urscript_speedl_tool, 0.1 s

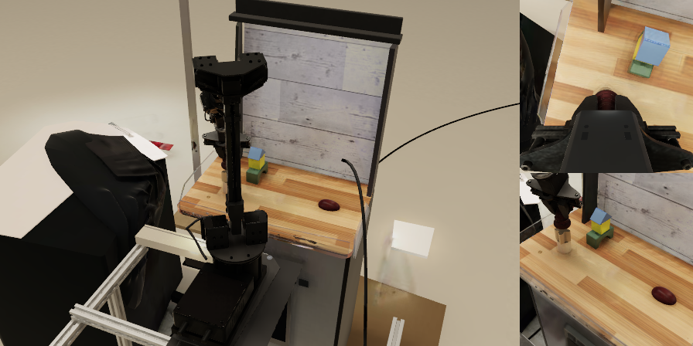R -66 617 945, 5 93 37, 99 0 -13, 20. Camera 723, 0 58 81, 100 0 0

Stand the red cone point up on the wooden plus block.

speedl(in_tool([0.000, 0.000, 0.000, 0.00, 0.00, 0.00]), a=5)
rq_move(222)
